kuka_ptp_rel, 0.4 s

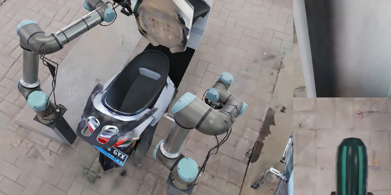R joints 75 -74 112 -119 -93 -15, 491 -501 560, -19 0 -98, 1 100 0, 33. L joints 67 -64 64 -134 -137 -124, 689 122 1007, 14 -86 -49, -96 0 -29, 72. Camera -351 -410 2066, 43 20 -88, 42 -91 0

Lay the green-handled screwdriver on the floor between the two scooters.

R: PTP_REL {A1 -7.71, A2 8.87, A3 6.83, A4 -16.25, A5 -1.32, A6 -7.62}
R: GRIP(0.0)
L: GRIP(31.7)
